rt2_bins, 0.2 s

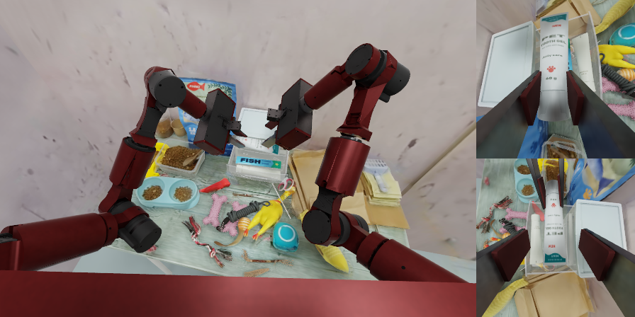R 545 -65 268, 21 48 -85, 97 -17 14, 57. L 562 16 224, 13 -60 -79, -94 17 -29, 25. Base. Head 0 52. Camera 96 3 725, 62 3 -78, 3 -100 -1

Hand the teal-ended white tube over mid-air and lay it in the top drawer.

0 131 133 114 128 126 132 95 128 128 128 128 128 128 217 128 128 128 128 128
